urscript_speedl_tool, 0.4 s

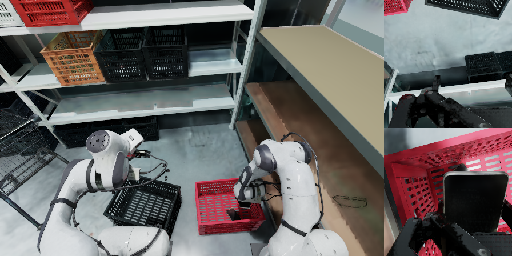R 349 1281 482, 3 98 -21, -99 6 14, 75. L -267 696 480, 1 89 46, -100 -1 4, 87. Camera 1607, -1 73 68, 100 1 0

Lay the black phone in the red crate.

speedl(in_tool([-0.031, 0.040, 0.138, 0.01, 0.02, -0.23]), a=5) # right
rq_move(102) # right
speedl(in_tool([0.000, 0.000, 0.000, 0.00, 0.00, 0.00]), a=5) # left
rq_move(0) # left
